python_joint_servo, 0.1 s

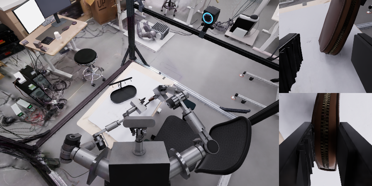R joints 54 95 -98 -57 30 -25 55, 584 -181 107, 28 25 -93, 71 60 37, 18. L joints 10 96 -52 -53 16 23 -29, 552 -88 87, 65 -66 -38, -74 -66 -13, 48. Camera -152 10 1348, 53 -2 -84, -2 -100 1
right.servo_j([0.943, 1.658, -1.702, -0.997, 0.520, -0.440, 0.964])
right.gripper.move(0.018)
left.servo_j([0.168, 1.676, -0.905, -0.920, 0.284, 0.408, -0.504])
left.gripper.move(0.048)

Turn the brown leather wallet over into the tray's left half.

right.servo_j([0.783, 1.714, -1.873, -0.609, 0.438, -0.835, 1.198])
right.gripper.move(0.000)
left.servo_j([0.155, 1.677, -0.902, -0.903, 0.274, 0.398, -0.502])
